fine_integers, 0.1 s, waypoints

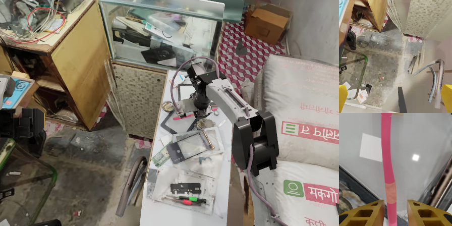R 462 -132 15, 6 3 -100, 95 30 7, 21. L 269 352 332, 49 1 -87, 1 -100 0, 94. Camera 42 -14 839, 45 0 -89, 2 -100 2
46175,-13195,1538,18336,25104,1006,2088,26916,35226,33235,-30317,-189,-7934,9400

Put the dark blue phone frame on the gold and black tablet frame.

46156,-13192,5527,18347,25120,960,6112,26928,35218,33247,-30317,-184,-7948,9400
